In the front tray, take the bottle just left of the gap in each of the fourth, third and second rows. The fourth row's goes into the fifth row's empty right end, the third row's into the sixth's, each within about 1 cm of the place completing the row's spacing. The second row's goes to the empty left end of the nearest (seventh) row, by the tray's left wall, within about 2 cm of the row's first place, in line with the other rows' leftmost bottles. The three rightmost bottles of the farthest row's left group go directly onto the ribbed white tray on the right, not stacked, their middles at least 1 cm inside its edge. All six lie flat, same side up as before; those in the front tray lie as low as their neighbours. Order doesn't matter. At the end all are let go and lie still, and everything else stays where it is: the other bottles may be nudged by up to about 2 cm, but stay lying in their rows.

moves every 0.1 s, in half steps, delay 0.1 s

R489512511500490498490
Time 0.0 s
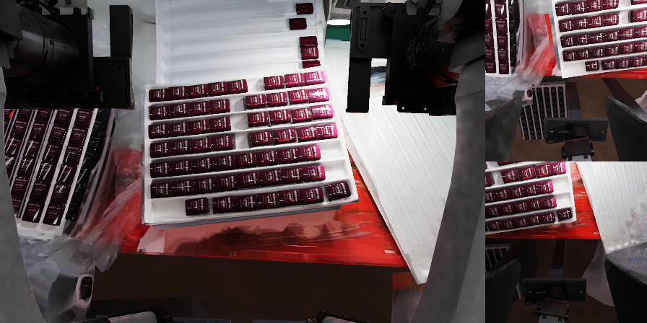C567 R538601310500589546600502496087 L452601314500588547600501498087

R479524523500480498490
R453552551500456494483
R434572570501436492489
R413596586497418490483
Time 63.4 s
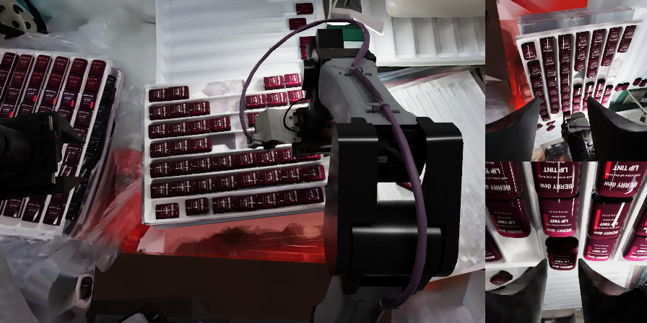C567 R535671328500600501488499599035 L437625304495596526490473596049

R495524492492500501500
R496520494494500500500
R498512496
R498506498
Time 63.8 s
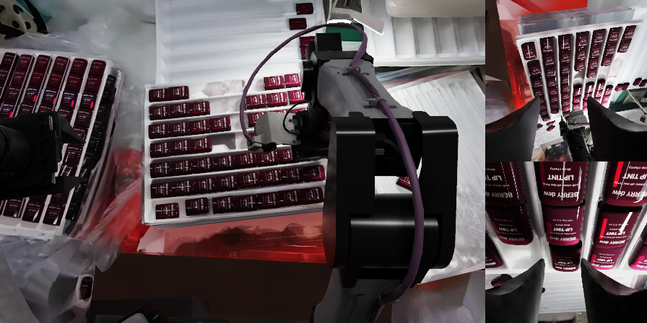C567 R535674327500600499488501599037 L437625304495596526490473596049

R498486502504500500500
R498470506510500499500
R499444512518500501506
R499420518526500500506
R492404527532500500506
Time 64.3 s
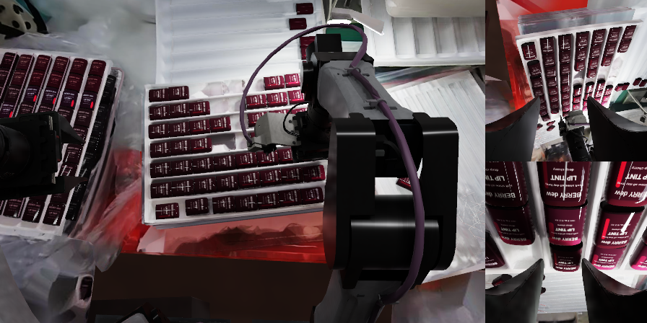C567 R535672327500600500488500599040 L437625304495596526490473596049

R482404527532500500500
R446432528520500501500
R414454530510502501500
R378466540504504504500
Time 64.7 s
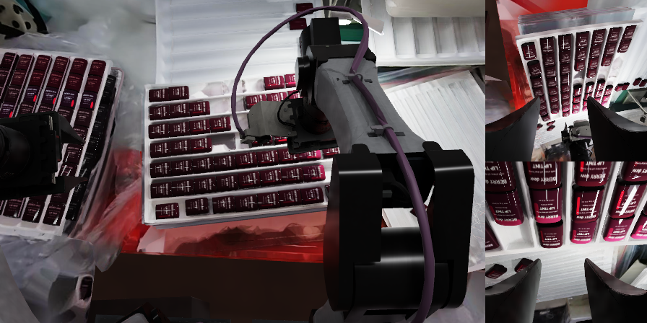C567 R530663331500599512486488598044 L437625304495596526490473596049

R361478543500506504500
R352492540496508504500
R350494538496510504500
R356490541498512506489
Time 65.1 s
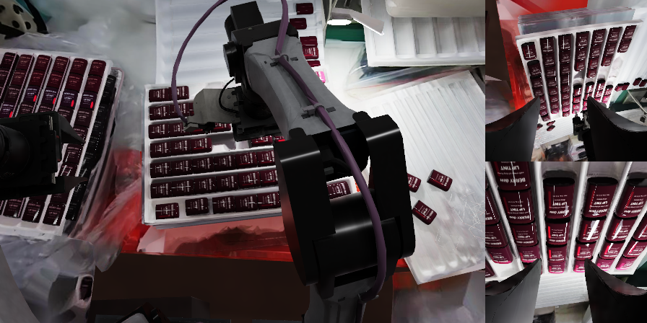C567 R506662336499600509483491598044 L437625304495596526490473596049

R362490539498512506489
R394504531496512504493
R419520523496510502500
R455530513494510500500
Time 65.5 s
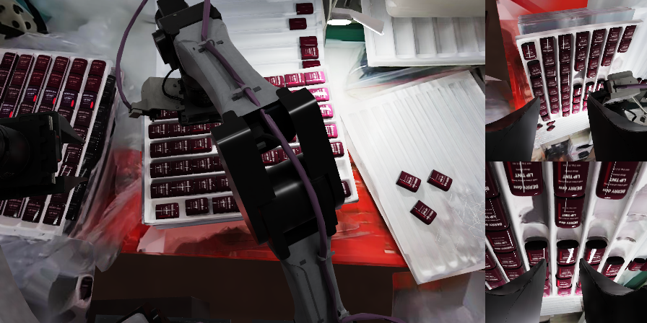C567 R486664341499600505485495599034 L437625304495596526490473596049

R477532510494508500500
R486514507
R486498507
R487486509
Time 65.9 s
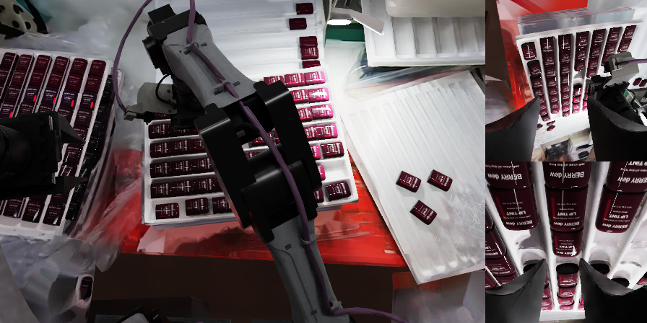C567 R483671342501600500488500599034 L437625304495596526490473596049

R487484509
R487486509
R487486509
R488488505
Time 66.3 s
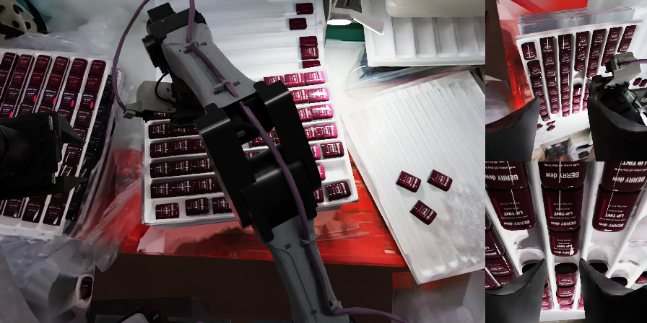C567 R483670343501600501488499599034 L437625304495596526490473596049

R492496499
R494500496
R496500498
hold
